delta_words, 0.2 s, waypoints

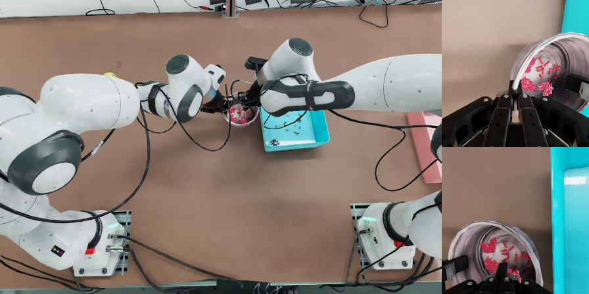R 78 943 448, -35 94 -3, 94 35 3, 2. L -5 957 438, 35 94 3, 93 -35 9, 6. Camera 1069, -2 96 30, 100 2 0

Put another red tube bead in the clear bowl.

R right 2 down 1 near 2 tipaway 0 close 2 L right 1 away 1 tipaway 0 close 6
